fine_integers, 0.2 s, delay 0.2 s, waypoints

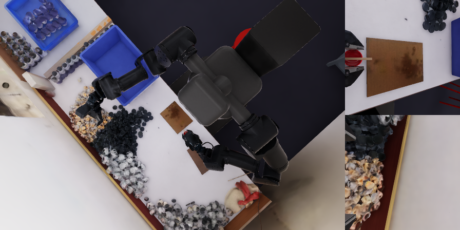R 560 -343 153, 77 19 -60, 26 -97 2, 107. L 191 86 45, -2 -62 -78, -100 4 0, 29. Camera 220 -10 1418, -3 -4 -100, -75 67 0
55991,-34349,15328,-27029,-3652,-13455,10660,19075,8597,4513,17954,-18626,6290,2852

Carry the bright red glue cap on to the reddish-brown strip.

55991,-34349,15328,-27029,-3652,-13455,10660,20383,14766,4365,18018,-18692,6275,2165
